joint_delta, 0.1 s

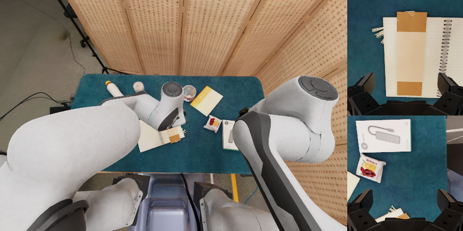R joints -1 -41 1 -154 1 113 46, 327 -249 309, -1 0 -100, -100 3 1, 85. L joints 9 0 -37 -146 0 146 81, 406 40 141, 2 0 -100, -45 89 -1, 85. Camera 153 14 847, 37 3 -93, 11 -99 1

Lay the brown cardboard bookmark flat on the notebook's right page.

L503456506506454447557501
